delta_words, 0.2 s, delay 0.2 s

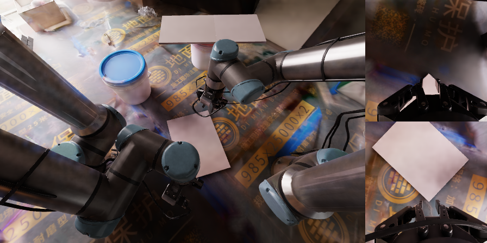R 111 600 360, -2 100 -2, -85 0 52, 41. L -7 598 46, 0 100 -2, -87 1 50, 40. Camera 651, -2 90 43, 100 2 0

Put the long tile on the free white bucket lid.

R left 1 down 4 near 3 tipaway 1 ccw 1 tipright 1 close 1 L left 2 down 6 near 3 tipaway 0 open 1
